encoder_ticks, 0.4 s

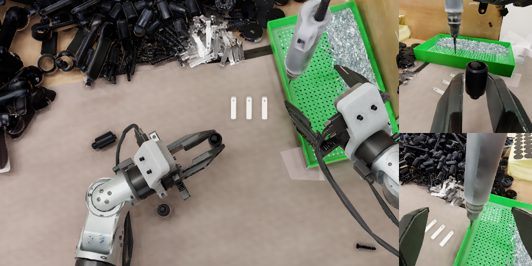R joints -37 -52 25 -9 54 20 10, 370 -94 144, 75 59 -30, 62 -78 -1, 78. L joints -19 21 -5 11 -20 -7 -52, 304 42 79, 53 -85 -2, -85 -53 3, 19. Camera 142 8 852, 22 7 -97, 6 -100 -6
1623,1454,2330,1951,2660,2270,2160,78,1835,2283,1988,2174,1825,1972,1455,19

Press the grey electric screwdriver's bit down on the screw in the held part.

1533,1522,2365,2063,2627,2279,2167,79,1835,2283,1988,2174,1825,1972,1455,0
